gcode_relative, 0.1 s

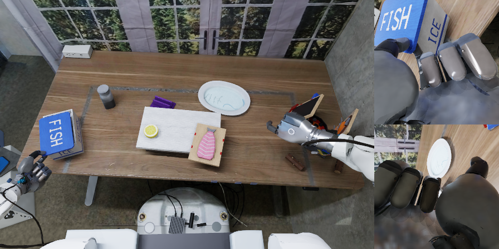R 440 -373 210, 72 -20 -67, -47 -84 -26, 69, tips -66 -119 237, -66 -203 237, -25 -143 134, -4 -144 128, 9 -151 122. L 382 535 114, 89 -45 -10, -10 3 -99, 4, tips -74 152 217, -73 163 217, -40 140 131, -21 144 128, -4 149 121. Camera -2 -2 986, 50 -2 -86, -1 -100 1

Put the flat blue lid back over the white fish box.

T1 G91 G1 X2.4 Y-15.3 Z1.9 A0.2 B-2.6 C-1.8 S71.6
T2 G91 G1 X0.6 Y-0.7 Z0.6 A-0.1 B0.0 C-0.2 S0.0
